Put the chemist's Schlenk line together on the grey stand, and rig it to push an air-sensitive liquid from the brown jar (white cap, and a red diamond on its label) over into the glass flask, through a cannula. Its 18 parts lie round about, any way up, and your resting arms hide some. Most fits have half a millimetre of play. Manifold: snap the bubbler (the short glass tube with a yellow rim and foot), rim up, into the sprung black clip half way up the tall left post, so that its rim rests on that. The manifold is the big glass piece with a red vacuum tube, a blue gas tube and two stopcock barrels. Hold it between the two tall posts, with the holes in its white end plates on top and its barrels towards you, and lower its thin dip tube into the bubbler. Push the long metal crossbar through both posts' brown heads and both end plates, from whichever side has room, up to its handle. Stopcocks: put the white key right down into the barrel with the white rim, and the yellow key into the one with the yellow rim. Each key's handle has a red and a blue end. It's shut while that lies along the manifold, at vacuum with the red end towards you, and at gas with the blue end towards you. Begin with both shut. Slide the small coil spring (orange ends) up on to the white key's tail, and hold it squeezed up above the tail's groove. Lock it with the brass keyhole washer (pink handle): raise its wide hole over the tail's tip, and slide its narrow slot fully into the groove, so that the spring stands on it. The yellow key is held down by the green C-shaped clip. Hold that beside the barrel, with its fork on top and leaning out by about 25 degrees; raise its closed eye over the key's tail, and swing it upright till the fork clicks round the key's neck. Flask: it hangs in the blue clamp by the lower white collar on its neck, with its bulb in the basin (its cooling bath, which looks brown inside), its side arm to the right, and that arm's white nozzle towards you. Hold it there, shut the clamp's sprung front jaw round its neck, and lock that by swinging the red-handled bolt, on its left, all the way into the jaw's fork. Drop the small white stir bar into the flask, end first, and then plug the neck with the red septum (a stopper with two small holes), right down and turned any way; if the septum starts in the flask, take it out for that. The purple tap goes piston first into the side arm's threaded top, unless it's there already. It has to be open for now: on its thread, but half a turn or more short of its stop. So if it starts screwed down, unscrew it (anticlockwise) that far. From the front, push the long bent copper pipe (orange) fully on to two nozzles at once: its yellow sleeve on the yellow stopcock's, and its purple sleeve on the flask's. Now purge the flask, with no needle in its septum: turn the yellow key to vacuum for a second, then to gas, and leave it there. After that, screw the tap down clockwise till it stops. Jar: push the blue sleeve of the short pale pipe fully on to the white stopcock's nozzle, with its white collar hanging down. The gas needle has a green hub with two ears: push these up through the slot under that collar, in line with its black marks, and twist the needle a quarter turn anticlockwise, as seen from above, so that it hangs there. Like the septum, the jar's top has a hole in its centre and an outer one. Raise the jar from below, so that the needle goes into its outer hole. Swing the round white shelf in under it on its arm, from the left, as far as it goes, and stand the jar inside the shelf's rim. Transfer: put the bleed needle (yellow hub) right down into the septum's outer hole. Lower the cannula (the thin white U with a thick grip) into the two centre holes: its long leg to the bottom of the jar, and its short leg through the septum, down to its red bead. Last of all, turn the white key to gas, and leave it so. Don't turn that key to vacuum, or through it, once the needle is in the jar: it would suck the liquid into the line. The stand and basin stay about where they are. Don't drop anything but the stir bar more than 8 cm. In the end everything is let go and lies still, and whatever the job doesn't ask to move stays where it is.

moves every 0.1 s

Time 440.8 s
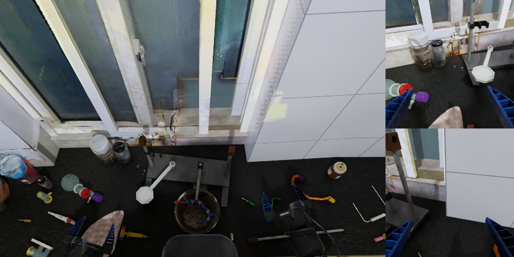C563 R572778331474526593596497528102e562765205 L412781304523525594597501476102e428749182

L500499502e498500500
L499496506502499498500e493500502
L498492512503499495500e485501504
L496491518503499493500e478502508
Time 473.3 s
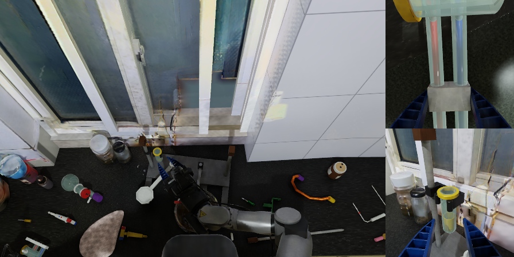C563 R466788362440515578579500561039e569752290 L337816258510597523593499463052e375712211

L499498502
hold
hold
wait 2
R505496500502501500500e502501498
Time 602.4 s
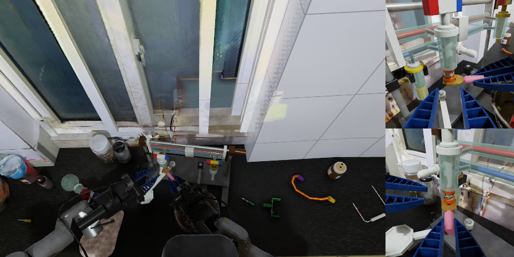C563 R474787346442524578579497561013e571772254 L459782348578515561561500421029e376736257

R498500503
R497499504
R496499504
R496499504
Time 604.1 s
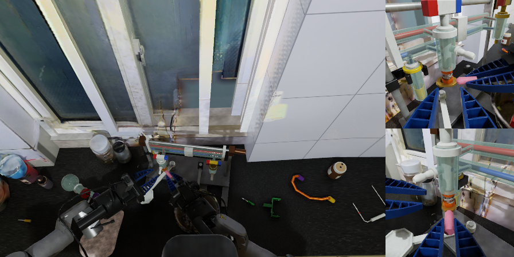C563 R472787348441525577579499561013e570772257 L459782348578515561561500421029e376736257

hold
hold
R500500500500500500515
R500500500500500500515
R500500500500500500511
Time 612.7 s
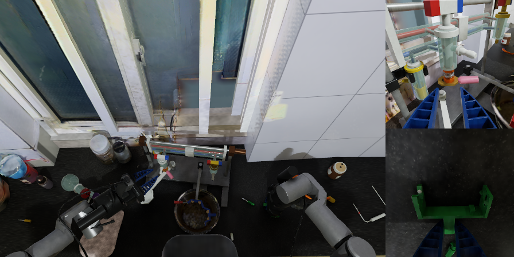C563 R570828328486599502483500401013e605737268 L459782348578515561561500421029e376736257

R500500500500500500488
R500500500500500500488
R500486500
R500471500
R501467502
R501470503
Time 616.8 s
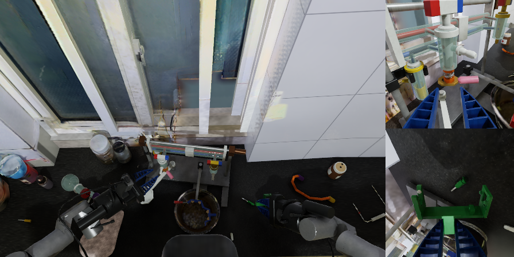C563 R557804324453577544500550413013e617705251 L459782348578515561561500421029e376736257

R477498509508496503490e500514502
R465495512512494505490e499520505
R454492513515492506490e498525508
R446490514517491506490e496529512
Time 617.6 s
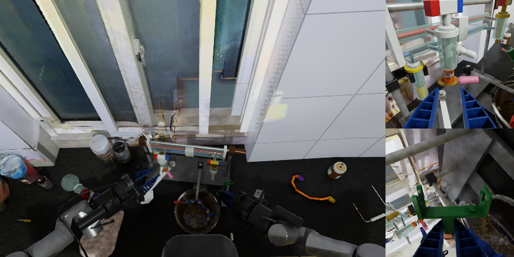C563 R516795332433543560508585449013e612726261 L459782348578515561561500421029e376736257

R433478498520490502490e482528529
R436479493518490501490e480523530
R442481489517491499490e479520530
R448483486516492498490e479516528
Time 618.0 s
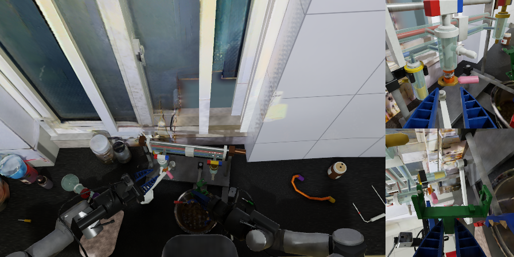C563 R492787329425526561513596475013e604735272 L459782348578515561561500421029e376736257

R456486485513493498490e480512525
R465490486510494498490e483508521
R475493488508495498490e487505516
R485496492505497499490e492502509
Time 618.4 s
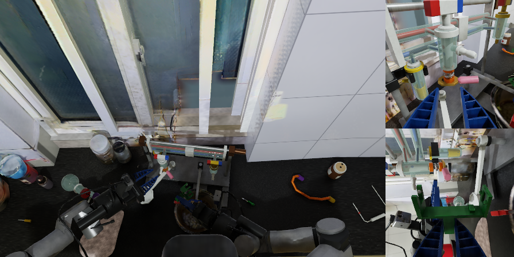C563 R480783324421520559517598490013e597739279 L459782348578515561561500421029e376736257

R494498497e497501504
R498499499
hold
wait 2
R501500504502501499490e499500501
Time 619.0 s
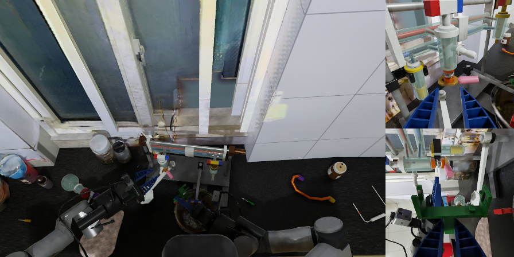C563 R479782323421518558517598492013e596739280 L459782348578515561561500421029e376736257

R506498514506505497490e498504500
R514498525510511495490e496509497
R522498533513516493490e494514495
R529501535513518490490e493516494
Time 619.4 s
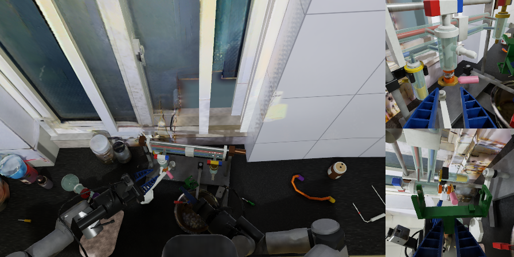C563 R486781335434514574526597505013e594743279 L459782348578515561561500421029e376736257

R533502533512519489490e493515493
R533503528510518489490e493515493
R528505519507515490490e494512494
R519504511504509493490e496508496
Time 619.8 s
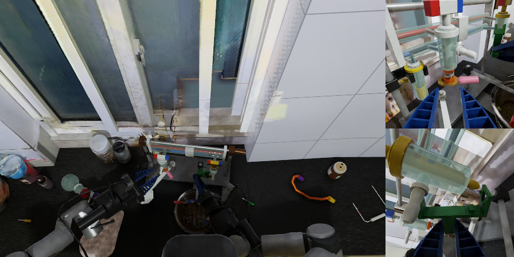C563 R497782345454510588541591511013e592748277 L459782348578515561561500421029e376736257

R507503504501503498490e499503498
R502502502
hold
hold
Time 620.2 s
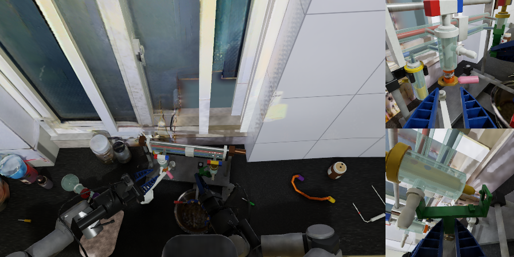C563 R498782346456510589543590511013e592748276 L459782348578515561561500421029e376735258

hold
L495496508502500504500e499492505
L479484528508499515500e495474513
L458463552517497527500e493453518
L441438568523493533500e493438516
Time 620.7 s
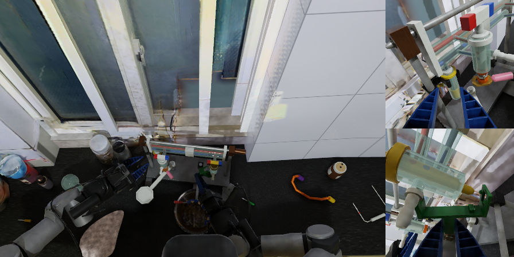C563 R498783346456510589543590511014e592749276 L450776358573524564561521423029e374726261

L432418568524490532500e496436507
L436413555522489526500e498446497
L456436533516491516500e499466494
L483473512506496506500e500487496
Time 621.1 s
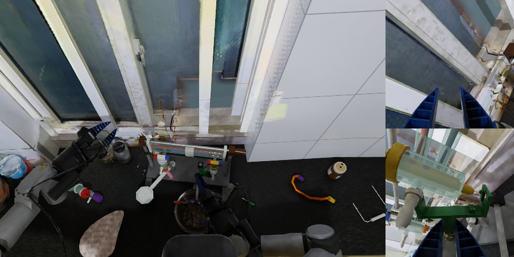C563 R498783346456510589543590511014e592749276 L424745379551527581554563444029e373704262

L497497501
hold
hold
hold
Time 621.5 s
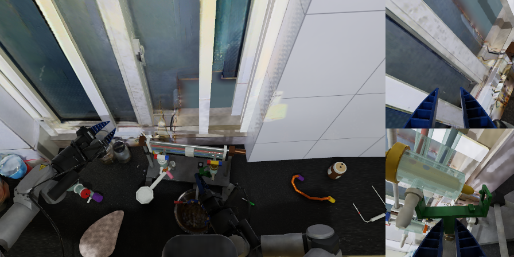C563 R498783346456510589543590511014e592749276 L423744380551528581554564445029e373704261

L505497501502502500500e500503502
L519492502506507502500e502507508
L539487503511514505500e506511517
L559482501516522508500e511513526
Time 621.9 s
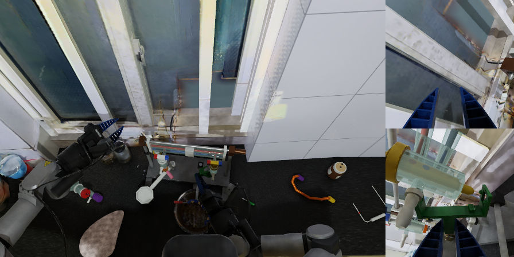C563 R498783346456510589543590511014e592749276 L431741381558524578545571445029e374706264

L575480496520528511500e516514534
L588480488524532513500e523513540
L597482478527536516500e531509544
L600489468529539520500e539502547
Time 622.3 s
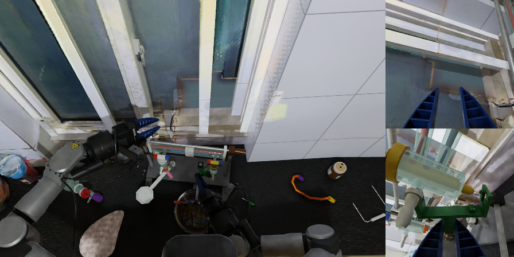C563 R498783346456510589543590511014e592749276 L466734377584518551503592462029e382711281

L597496460532540523500e547494547
L588506454533541525500e553487543
L575515453532541527500e558481537
L559520458531539529500e561475530
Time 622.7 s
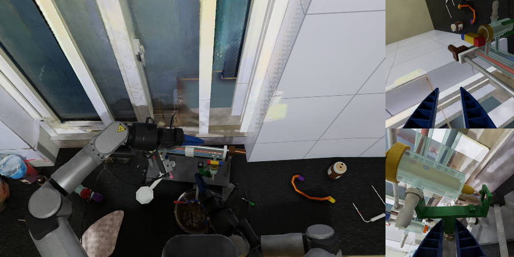C563 R498783346456510589543590511014e592749276 L503737359591541508459589519029e402707299

L543522465530536529500e560472521
L528520475528532528500e556472513
L515517484524526526500e550474506
L507511492520520522500e541477501
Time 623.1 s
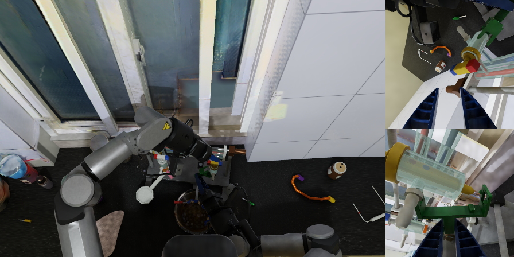C563 R498783346456510589543590511014e592749276 L516747348562578493450546574029e426696306

L502507497515515517500e532483499
L501503499508509511500e520490499
L501501500503503504500e509497499
hold
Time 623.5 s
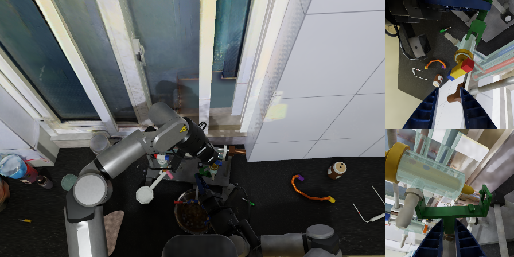C563 R498783346456510589543590511014e592749276 L516748348550586495454532583029e434692306

hold
hold
hold
L499501500500500501471
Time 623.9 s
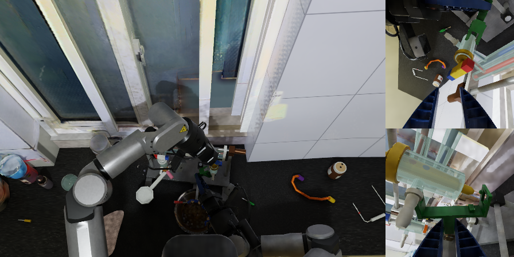C563 R498783346456510589543590511014e592749276 L516748348550586495454531583029e434692306

L499501500500500500471
L500500500500500500485
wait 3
L501502499
L501503499
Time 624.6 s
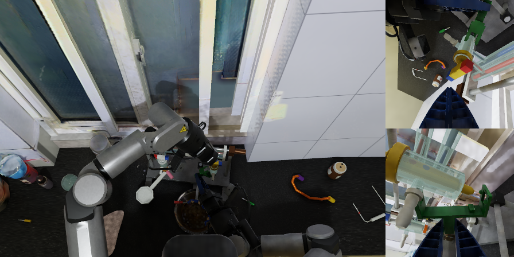C563 R498783346456510589543590511014e592749276 L516748348550587495454531583000e434692306

L500504500
L499505500
L500506500
L500504500
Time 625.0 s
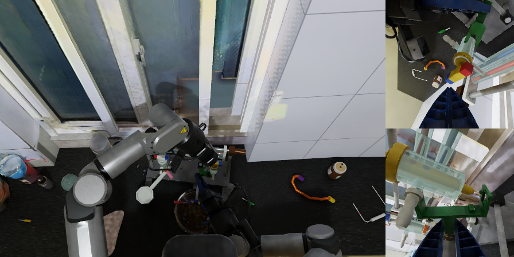C563 R498783346456510589543590511014e592749276 L516750348550587495454531583000e434692306

L499504500
L499504500
L499505500
L499505501
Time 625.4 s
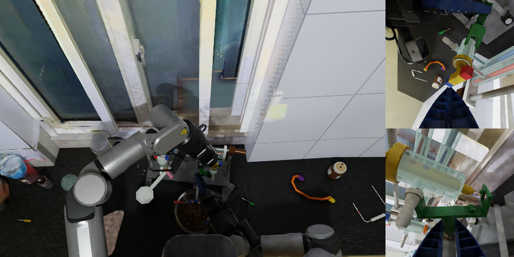C563 R498783346456510589543590511014e592749276 L516751348550587495454531583000e433693307

L499505501
L499503501
L499503500
L499504500
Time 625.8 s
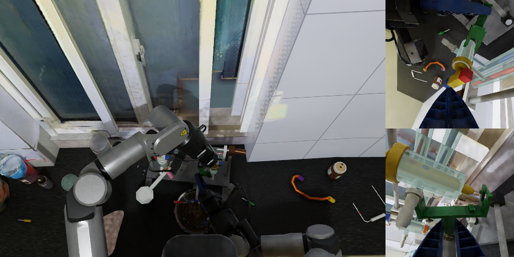C563 R498783346456510589543590511014e592749276 L516752348550587495454531583000e433693307

L498505500
L498504501
L499504501
L499503501
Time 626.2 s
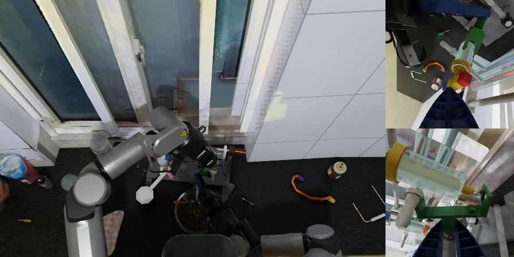C563 R498783346456510589543590511014e592749276 L516754348550587495454531583000e433694307

L499504500
L499504501
L499505501
L499505501
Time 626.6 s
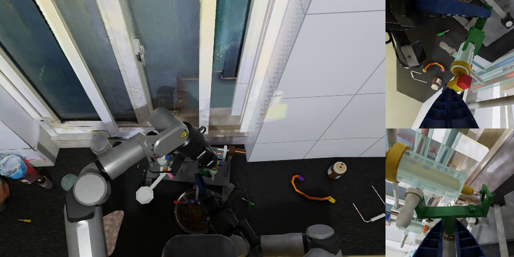C563 R498783346456510589543590511014e592749276 L516754348550586495454531583000e433694307

L500500500
hold
hold
hold
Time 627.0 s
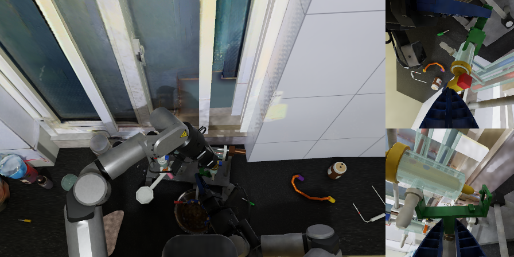C563 R498783346456510589543590511014e592749276 L516754347550586495454531583000e433694307

R501497500499501501490
R501495500
R500496499
R501496500500500501490
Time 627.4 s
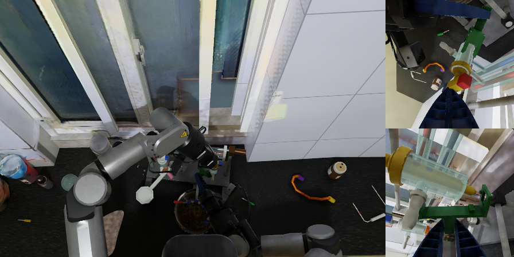C563 R499781346457511590541591509014e592748276 L516754348550586495454531583000e433694307

R501494500
R501494500
R500494500
R500493501
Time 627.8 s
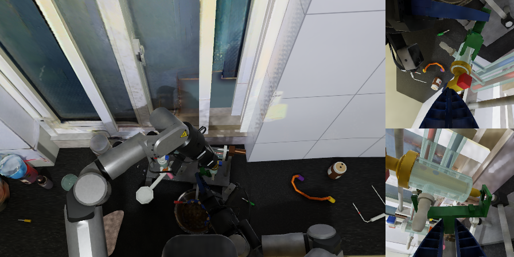C563 R499780346457511590541591509014e593748276 L516754348550586495454531583000e433694307

R500492501
R500493500
R500493500
R500493500
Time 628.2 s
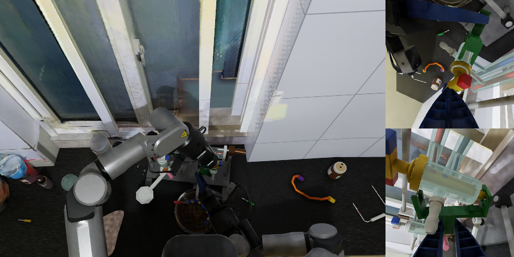C563 R499778346457511590541591509014e593747277 L516754348550587495454531583000e433694307

R500492501
R500493501
R500493500
R500495500
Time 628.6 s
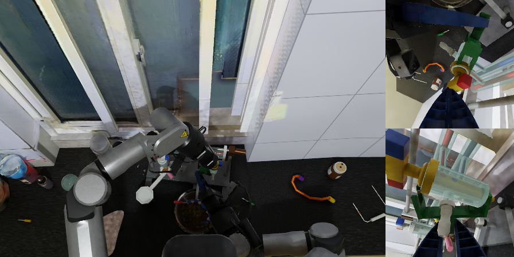C563 R499775346457511590541591509014e594746277 L516754348550587495454531583000e433694307

R500497500
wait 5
R500500500
hold
hold
hold
R500499500499500502490
R501497501499500505490
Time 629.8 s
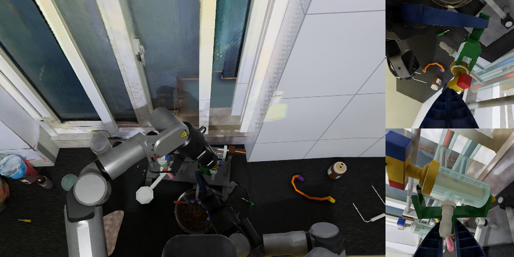C563 R499775346457511590540591509013e594746277 L516754348550587495454531583000e433694307

R501497501499501506490
R501498500499501505490
R501498500499500505490
R501498500499500506490
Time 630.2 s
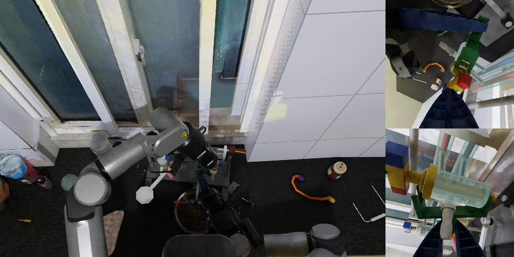C563 R499774346456508590532595507013e594746276 L516754348550587495454531583000e433694307

R501498501499500505490
R501498501499500505490
R501498500499500506490
R501498500499500506490
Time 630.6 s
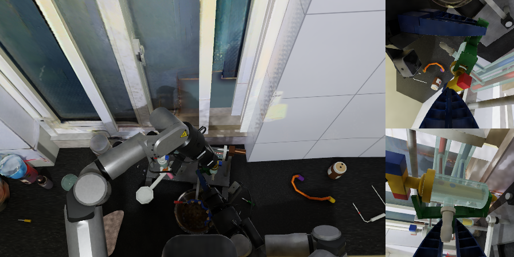C563 R499772346456506590524597506013e595746275 L516754348550587495454531583000e433694307

R501498500498500505490
R501498500498500505490
R501498500499500506490
R501498500499500505490
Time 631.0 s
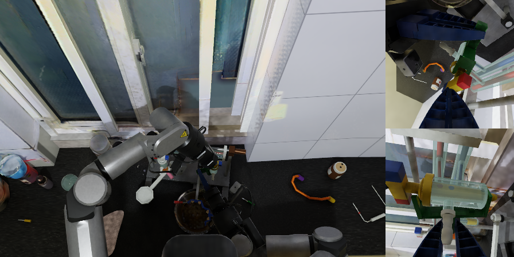C563 R500771346456504589518598504013e595746274 L516754348550587495454531583000e433694307

R501498500498500505490
R501498500498500506490
R501498500499500506490
R501498500499500505490
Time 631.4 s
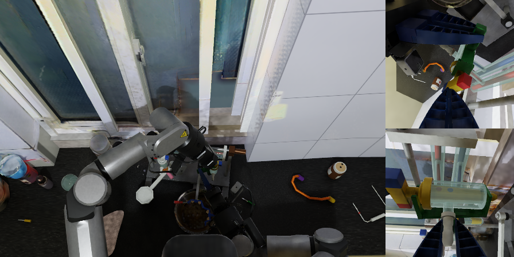C563 R500770347455502589510599502013e596747273 L516754348550587495454531583000e433694307

R502498500499500505490
R502498500498500506490
R502498500498500506490
R502498500499500506490
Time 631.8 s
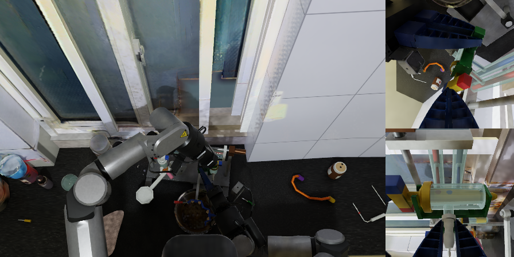C563 R501769347455500589502600500014e596747272 L516754348550587495454531583000e433694307

R502498500499500505490
R502498500499500505490
R501499500499500504490
hold
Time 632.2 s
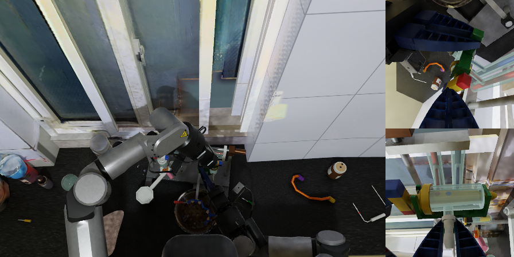C563 R502769347455499589497600500013e597747272 L516754348550586495454531583000e433694307

hold
hold
R500500501500500501515
R500500500500500500515
R500500500500500500511
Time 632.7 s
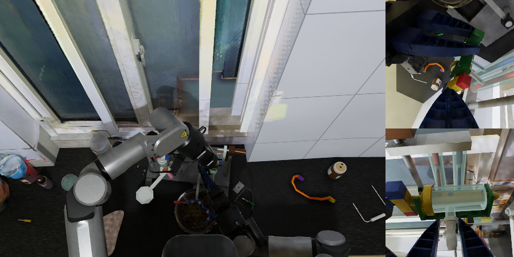C563 R502768347455498589496600500026e597747271 L516755348550587495454531583000e433694307

hold
hold
hold
R505502489e505498493
R514502469e514495480
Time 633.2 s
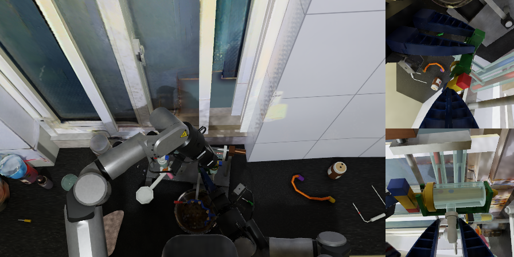C563 R503768344455498589496600501026e598747270 L516755348550587495454531583000e433694307

R517503465e516494476
R509504480e508496487
R503502495
hold
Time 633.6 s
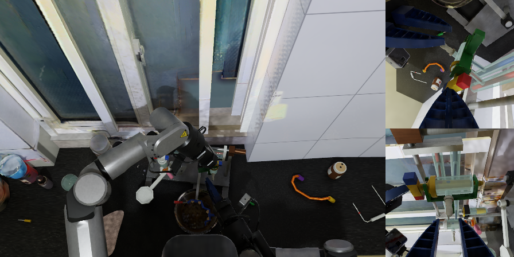C563 R507769337455499589496600499026e601745265 L516755348550587495454531583000e433694307

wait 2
L501492500e500497499
L501477500e503490497
L502471500e504487497
L502481501e502492498
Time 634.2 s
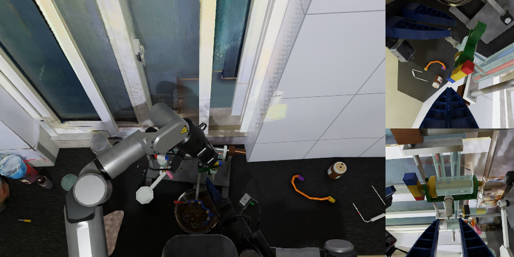C563 R507769337455499589496600499026e602745265 L516748347549587495454531583000e434691306

L501493501
L501496500
L501497500
L501497500
L501496500
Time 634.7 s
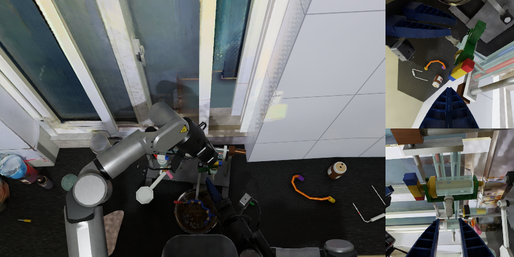C563 R507769337455499589496600499026e602745265 L516748347549587495454531583000e434691306

L501497500
hold
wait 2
L501498500499499498500e497501500
L504496499495495494500e491505501
